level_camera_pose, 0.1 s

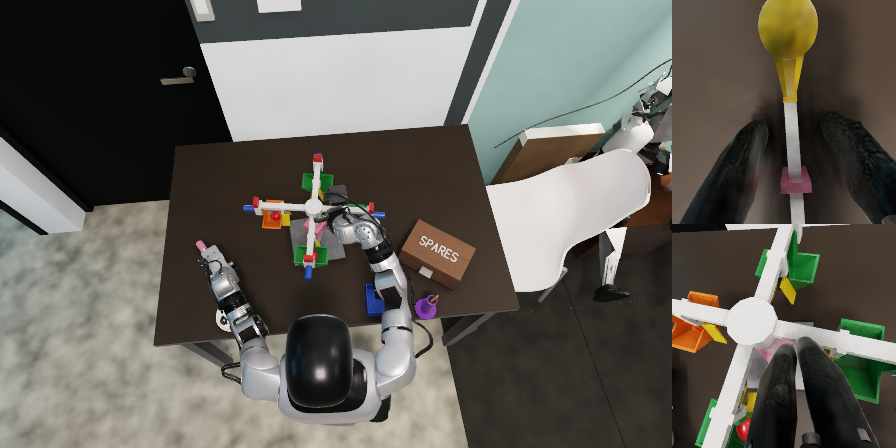R -5 955 523, -21 71 67, 95 0 30, 0. L -342 1181 434, -33 85 41, 79 1 62, 39. Camera 1198, 1 89 45, 100 -1 0
R499739381479571567595500530000 L414795359467585541579501562039

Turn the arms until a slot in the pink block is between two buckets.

R499745381479571567595500530000 L414795359467585541579501562028
